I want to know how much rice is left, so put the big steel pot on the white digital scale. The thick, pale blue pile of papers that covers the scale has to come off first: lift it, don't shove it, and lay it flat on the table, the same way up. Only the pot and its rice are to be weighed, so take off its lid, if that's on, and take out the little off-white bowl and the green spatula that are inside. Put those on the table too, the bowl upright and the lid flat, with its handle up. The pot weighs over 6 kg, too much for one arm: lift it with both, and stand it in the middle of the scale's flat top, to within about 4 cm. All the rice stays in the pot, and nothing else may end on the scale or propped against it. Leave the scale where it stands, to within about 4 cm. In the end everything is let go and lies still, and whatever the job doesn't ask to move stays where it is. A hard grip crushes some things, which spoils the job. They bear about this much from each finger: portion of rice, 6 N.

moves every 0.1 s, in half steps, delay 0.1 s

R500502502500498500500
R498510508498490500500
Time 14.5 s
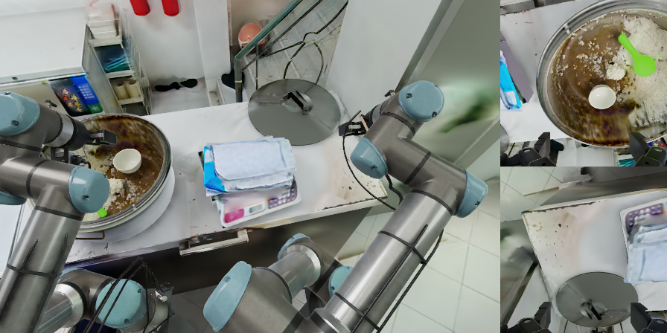C556 R575670390499587550400502495088 L392669380499587549400501496088

R496522520495480497500
R494536531493466496500
R489552545489452496500
R485566556487438495500
R477582567487426495500
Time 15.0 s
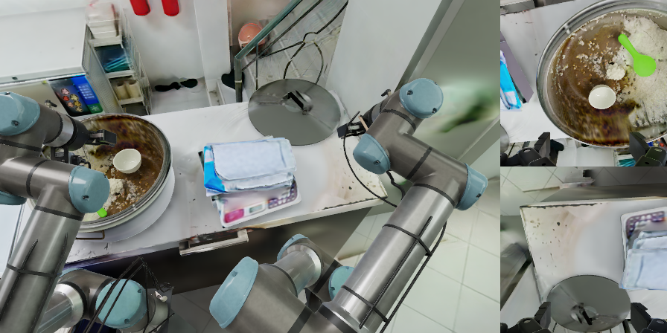C556 R574675394493589546402503479088 L392669380499587549400501496088

R469596573487414495500
R460610578488406498500
R452622578490398500500
R444630578492394500500
R435638573493392503500
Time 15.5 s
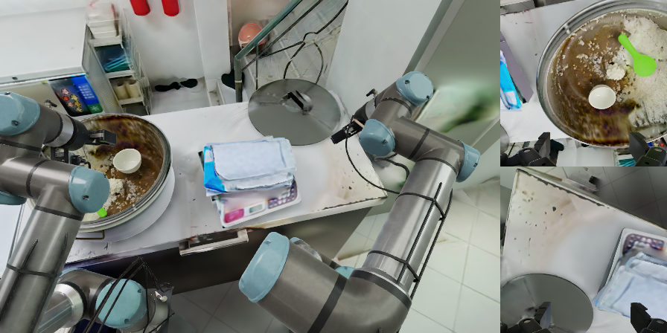C556 R569689404478591534419502441088 L392669380499587549400501496088

R427644567497392505500
R423646560498394510500
R418644551500398512500
R418640543501404515500
R420630535503412515500
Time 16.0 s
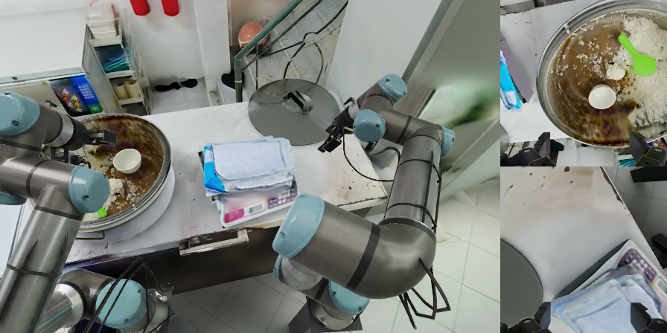C556 R559711414461591514463498407088 L392669380499587549400501496088

R425618526505420515500
R435604520505432513500
R446584514504446513500
R460562508504460509500
R475540505503476507500
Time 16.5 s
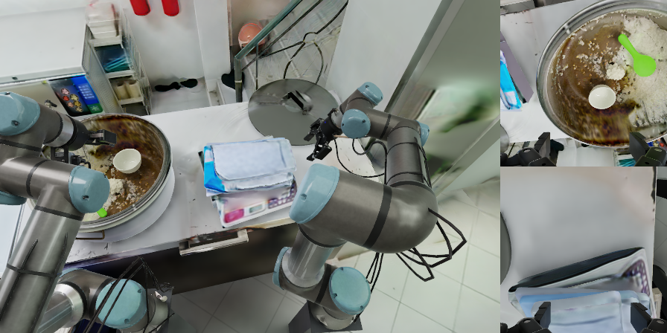C556 R548729417451587497504499400088 L392669380499587549400501496088

R485522503501486504500
R493512503502492502500
R496506501
hold
hold
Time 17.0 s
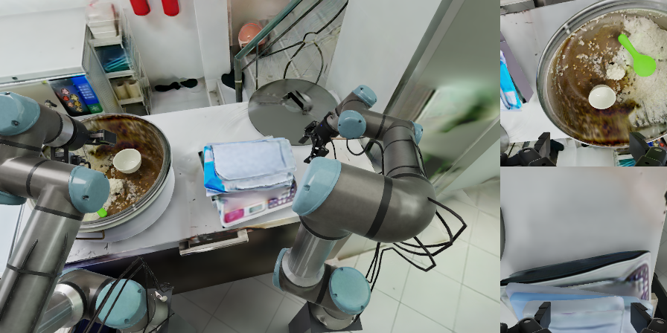C556 R546732418450587495510500401088 L392669380499587549400501496088

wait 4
L502502502
L507506507499496496500
L515512515498490491500
L526520524495484485500
L536530534492478480500
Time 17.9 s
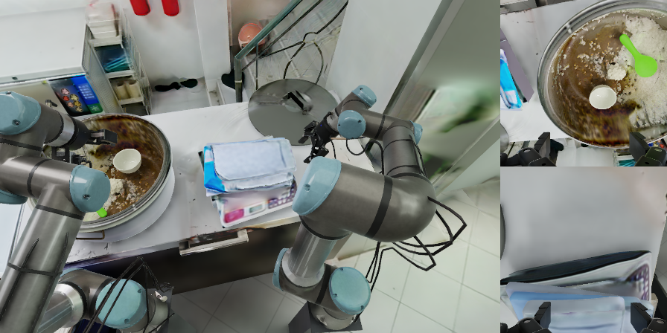C556 R546732418450587495511500401088 L393670381500588548400504493088

L548538544489472473500
L559548553484464468500
L568556558481458464500
L575566564479452461500
L582572567476446458500
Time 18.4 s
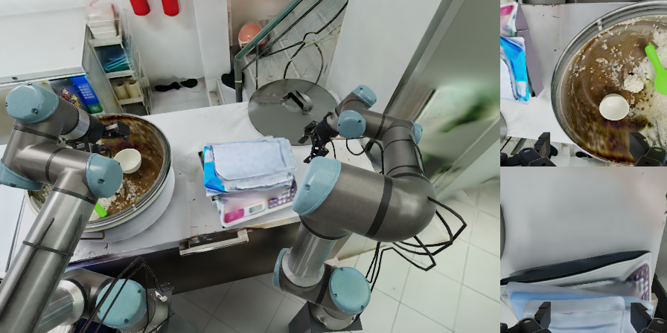C556 R546732418450587495511500401088 L400676388505590543404516478088

L590580569474442458500
L594586570470438457500
L598594569466434456500
L601598567464430456500
L604602563462428458500
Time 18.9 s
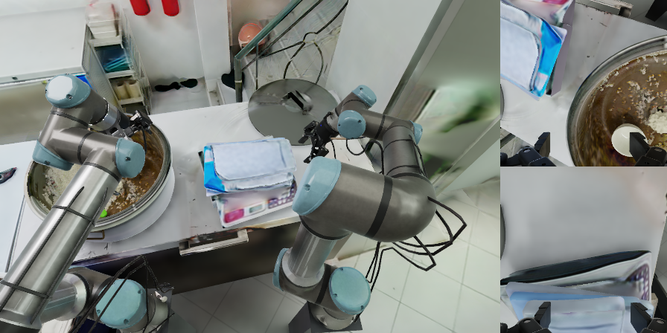C556 R546732418450587495511500401088 L414688398514594532421530447088

L602606559459426459500
L601608555456426463500
L600610551456426467500
L595610543455428469500
L592606539454430473500
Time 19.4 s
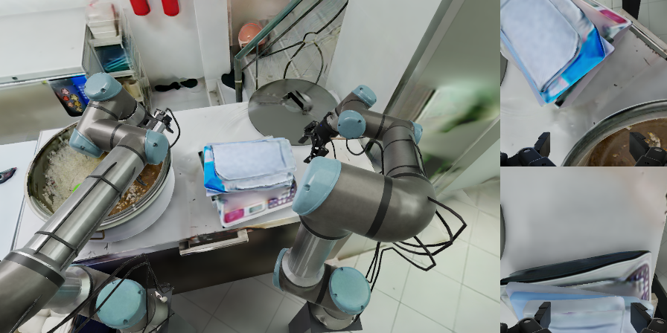C556 R546732418450587495511500401088 L430706407525595518458527414088

L587602534456434475500
L580598526457438479500
L575592523459442482500
L566584517462448484500
L558574514466454487500
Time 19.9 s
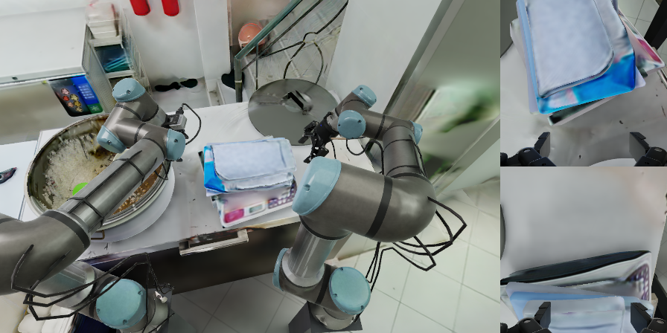C556 R546732418450587495511500401088 L442721412532595506491509401088

L549562512471460490500
L539550508477468493500
L527536505485478495500
L518522504491486496500
L512512502494492499500
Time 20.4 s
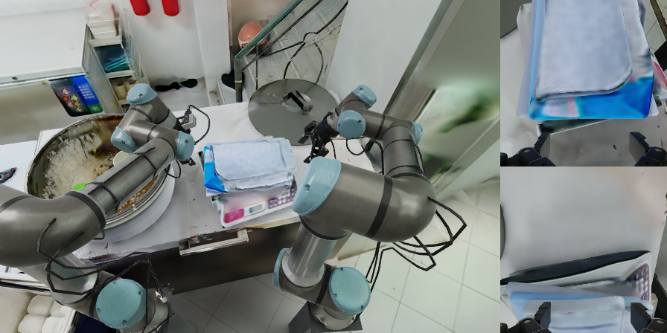C556 R546732418450587495511500401088 L448728413535594500508497400088

L506508501
L504504501
hold
hold
hold
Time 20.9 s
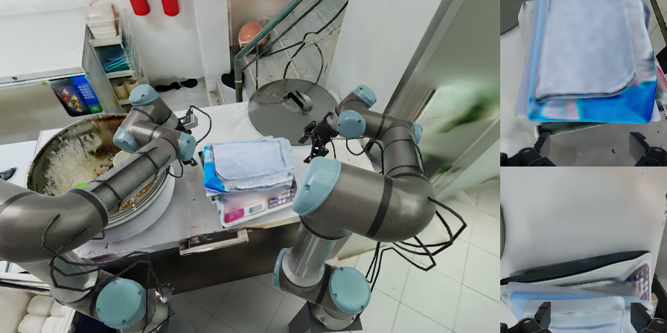C556 R546732418450587495511500401088 L449730413536593499511495401088

hold
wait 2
R500500500500500500460 L500510500
R500500500500500500460 L500520500
R500500500500500500460 L502530502
L502538500
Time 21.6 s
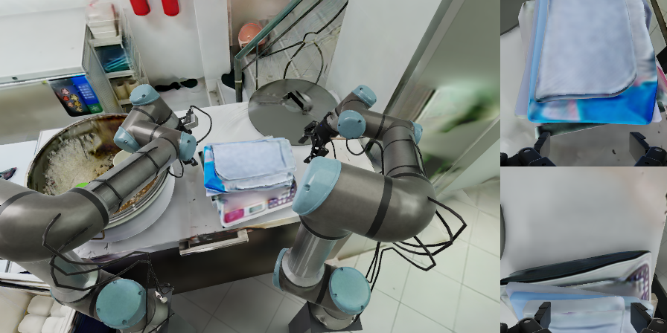C556 R546732418450587495511500401076 L449731413536593499511495401088

R500500500500500500460 L502542502500500498500
R500500500500500500460 L502542500
R500500500500500500460 L502544500
R500500500500500500460 L502544500
R500510500500500500461 L502544502
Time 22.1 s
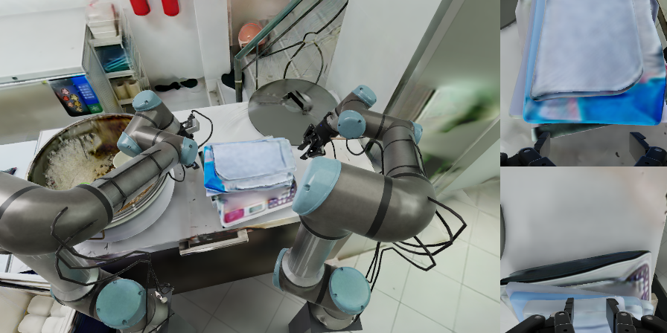C556 R546732418450587495511500401026 L450737414536593499511495401088

R498520500500500500475 L502544502
R496530499500500500489 L502542502
R496536499500500500493 L502540502502500498500
R494532499 L502534500
R494530501 L502530500
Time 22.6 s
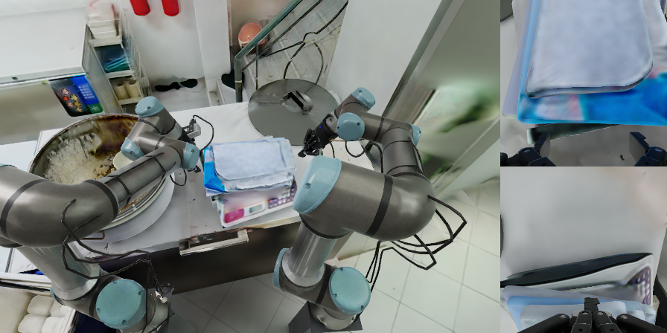C556 R545735418450587495511500401001 L450742414537593499511495401088

R494528501 L502528500
R494528501 L504526499
R496522501 L502522498
R496522499 L504520499
R494520499 L504518499
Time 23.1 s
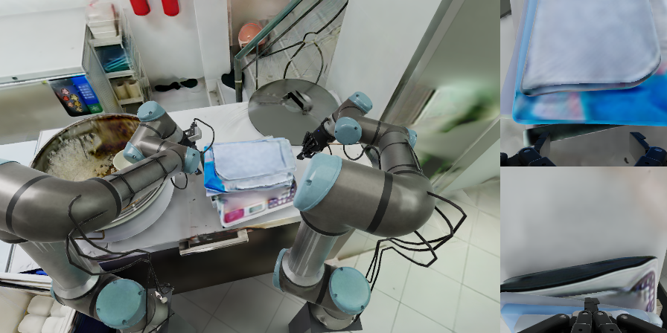C556 R545739418450587495511500401001 L451746415537593500511496401088

R494520499 L506518499
R494518499 L506516499
R496514501 L506514499
R494512501 L506510499
R492510500 L508508500
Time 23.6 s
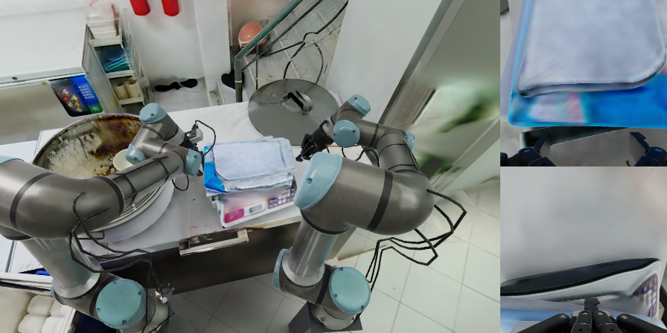C556 R544741418450587495511500401001 L452748415537593500511496401088

R490510500 L508506500
R490510498 L508506500
R490508498 L508504500
R492508498 L506504499
R492506500 L506504499
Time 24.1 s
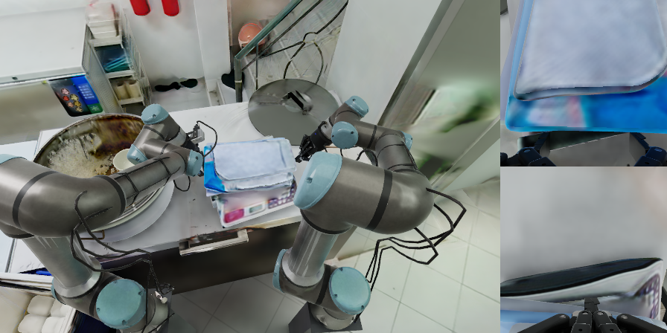C556 R543742417450587495511500401001 L453749415537593500511496401088

R492504500 L506504499
R492504500 L506504499
R492502500 L506504499
R492502498 L506504499
R492502498 L506504499
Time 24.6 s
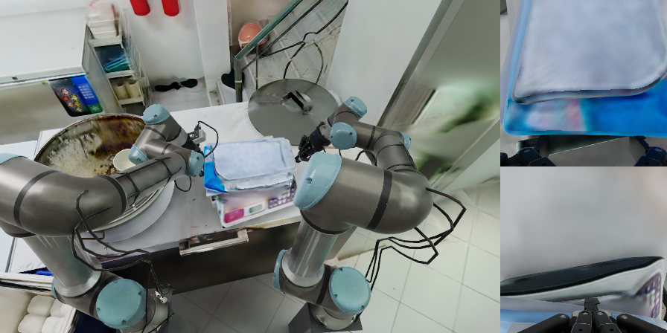C556 R542743417450587495511500401001 L454749415537593500511496401088

R492502498 L508504500
R492500500 L508504500
R492500500 L508504500
R492500500 L508504500
R494500501 L508504500
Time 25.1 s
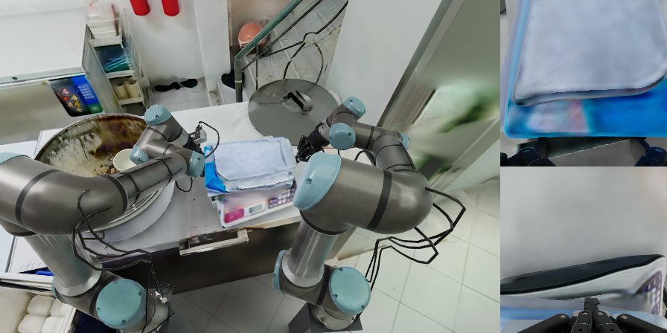C556 R541743417450587495511500401001 L454750415537593500511496401088

R494500499 L506502499
R494500499 L506500499
R494500499 L506500499
R494500499 L506500499
R494500499 L506500499
R494500499 L506500499
R494500499 L506498501
R494500499 L506498501
R492498498 L506498501
R492496498 L506494501
R494494499 L506492501
R494484499 L506482501
R494476499 L506474499
R494462499 L508460502
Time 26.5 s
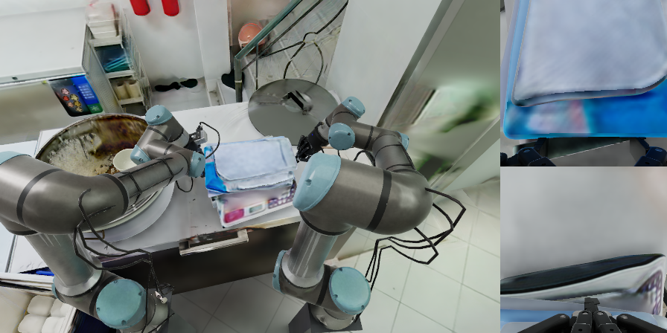C556 R541743417451587495510500401001 L455751415536593500511495401088

R494452501 L508446502
R494446501 L508442502
R494444501 L508440502
R494458501 L508452502
R494470499 L508464502
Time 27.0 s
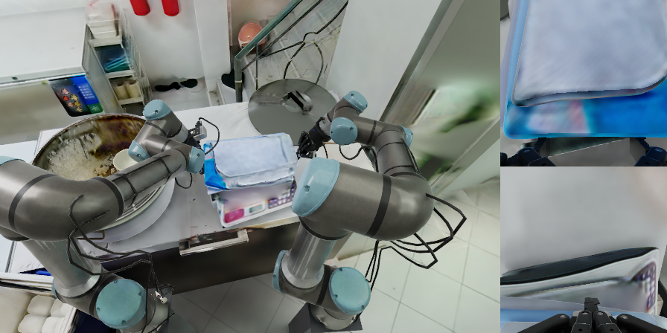C556 R541736417451587495510500401001 L455744415536593500511495401088

R494482499 L508476502
R494490499 L508484502
R494494501 L508488502
R494496501 L508490502
R494496501 L508490502
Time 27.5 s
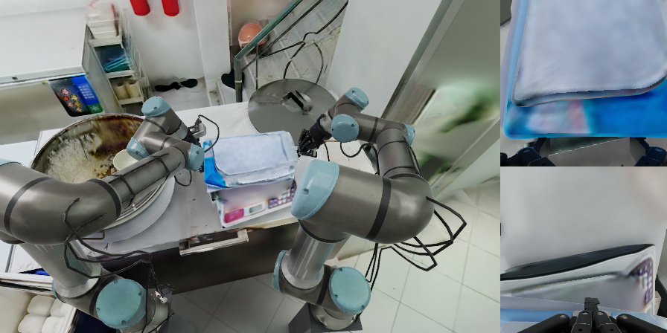C556 R541734417451587495510500401001 L455742415536593500511495401088

R494496501 L508492502
R491496506 L505492507
R488496510 L504492513
R484496519 L500492520
R480498527 L496492528
R479498535 L493494535
R476498540 L492494541
R475498544 L491494545
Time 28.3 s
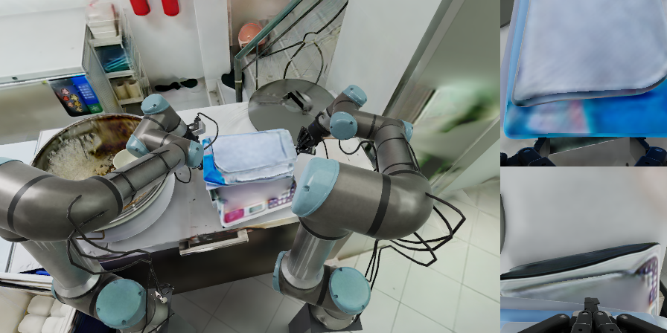C556 R539733420451587495510500401000 L453742418536593500511496401088

R473498546 L489494547
R473498546 L489494547
R476498540 L491494543
R475498542 L491492543
R475498542 L491492543
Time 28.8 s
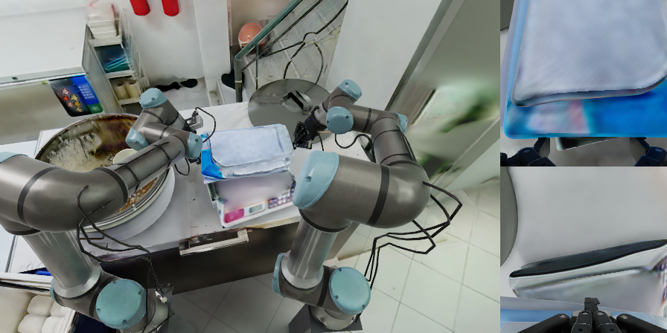C556 R537733427451587495510500401000 L451742425536593500511496401088

R473498544 L489492545
R473498542 L491494543
R473498542 L489494543
R473498544 L491494543
R473498544 L489494545
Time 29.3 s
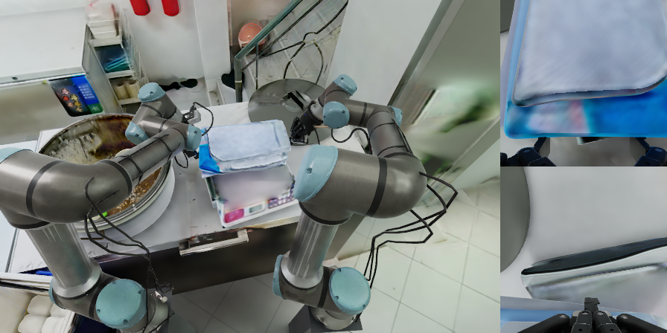C556 R534734433451587495510500401000 L448741431536593500511496401088

R473498546 L489494547
R473498546 L489494547
R473498542 L491494543
R473498542 L491494543
R473498542 L491494543
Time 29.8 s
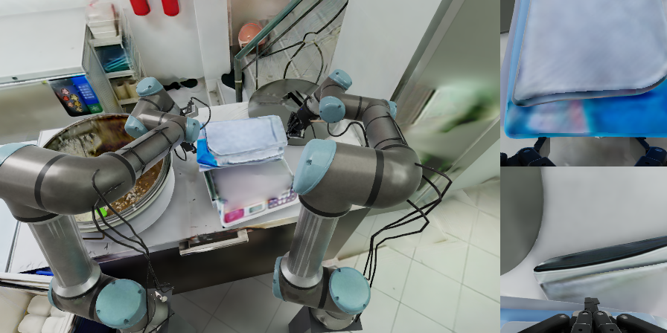C556 R532734439451587495510500401000 L446741437536593500511496401088

R473498544 L491494545
R471498545 L491494545
R471498545 L489494547
R473498542 L492494541
R474498540 L492494541
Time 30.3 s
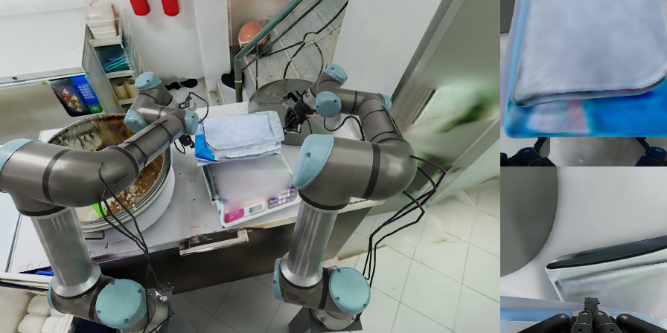C556 R529734446451587495510500401000 L443741444536593500511496401088

R472496539 L492494541
R472496539 L490494541
R469496541 L489494543
R469498541 L487494542
R467498540 L487494542
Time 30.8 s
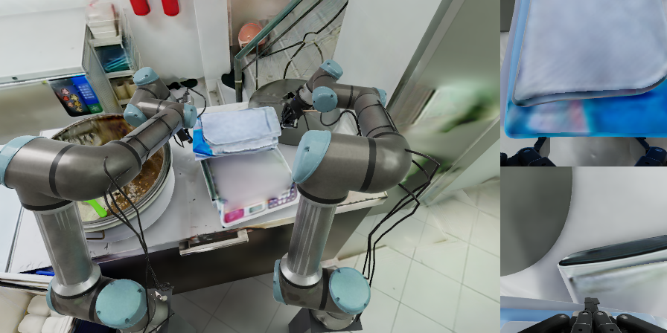C556 R526734452451587495510500401000 L440741450536593500511496401088

R466498540 L486494542
R466498540 L486494540
R464498538 L484494540
R464498538 L484494540
R462498537 L482494539
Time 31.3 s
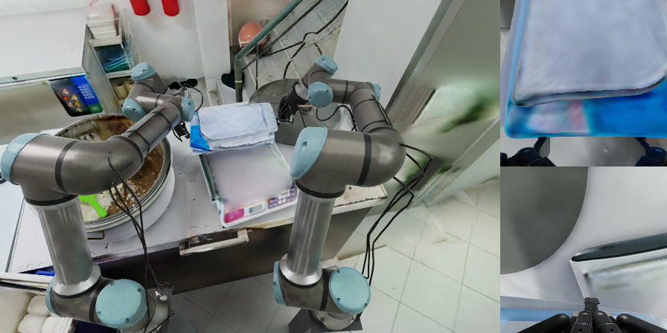C556 R523734458451587495510500401000 L437741456536593500511496401088

R462498537 L482494539
R460496537 L480494539
R460496535 L480494537
R458496535 L478494536
R457498532500500502500 L478494536
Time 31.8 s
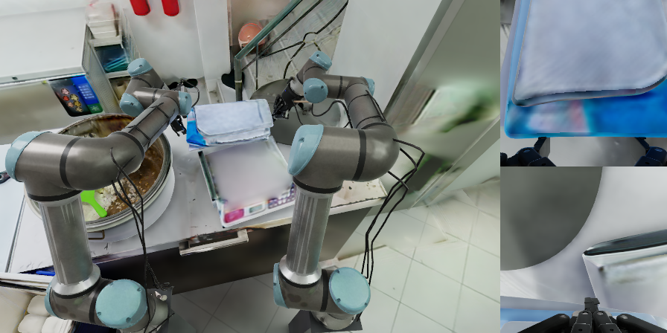C556 R519734464451587495510500401000 L433741461536593500511496401088

R457498532 L477494534
R455498532 L477494534
R455498532 L475494534
R453498533 L475494536
R453498533 L473496535
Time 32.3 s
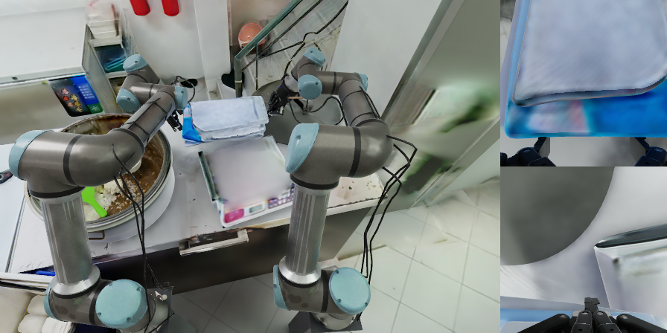C556 R515734468451587495510500400000 L429741466536593500511496401088

R451496533 L473496535
R451496533 L473496535
R451496533 L473494535
R451496533 L473494535
R456498528 L478494530
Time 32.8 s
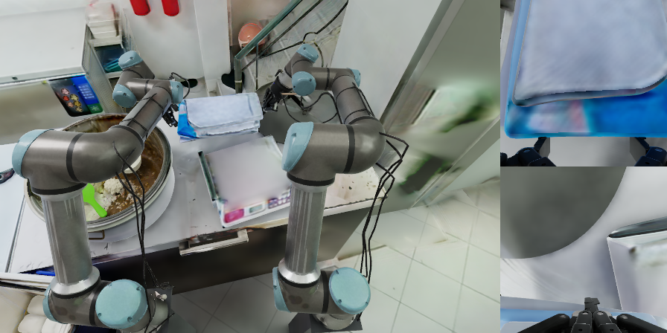C556 R509734474451587495510500400000 L423741472536593500511496401088

R456498528 L478494530
R456498528 L478494530
R453498529 L475494532
R451496529 L475496534
R451496531 L475496536
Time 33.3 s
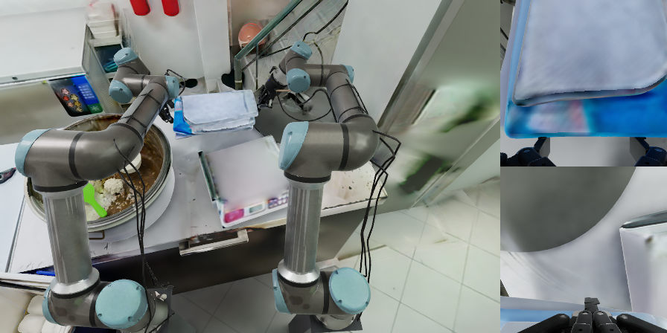C556 R505734478451587495510500400000 L418741476536593500511496401088

R454496527 L477496532
R456498528 L478496530
R456498528 L478496530
R454500527 L478498530
R454502527 L477500532
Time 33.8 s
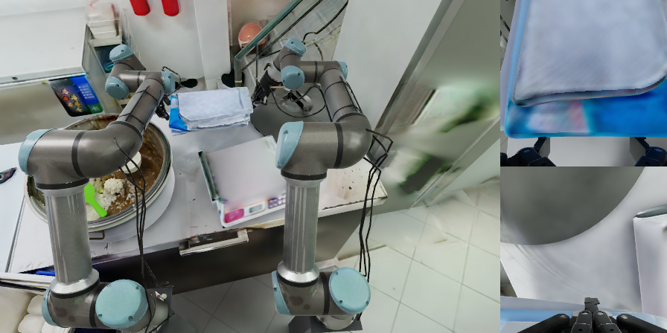C556 R500734483451587495510500400000 L414742480536593500511496401088

R454506527 L477504532
R454508527 L477506532
R456514526 L480512531
R456518526 L480516529
R459524522 L483522525
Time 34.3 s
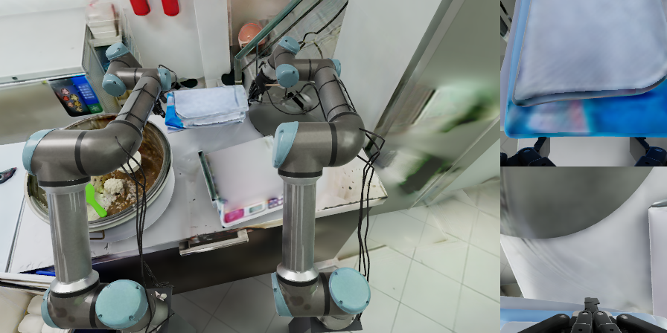C556 R494736488451587495510500400000 L408743485536593500511496401088

R461528521500500502500 L485526524
R466532518 L490530520
R469534514 L492532519501502496500
R473536511 L497534516
R476538509 L499536514
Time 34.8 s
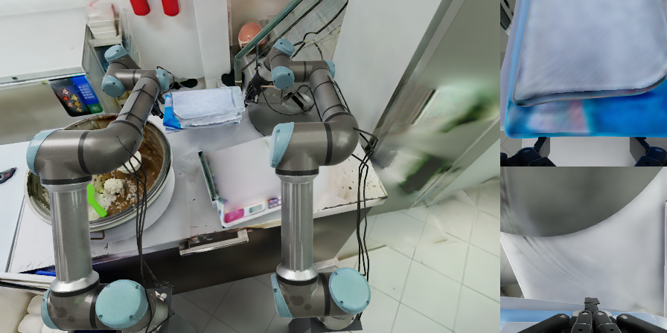C556 R491740490451587495509499400000 L405748488536593500511495401088

R478538508500500502500 L502538511
R481540504 L505540507
R481542502 L505542505
R484546501 L507544504498500498500
R484548501498498502500 L507546504
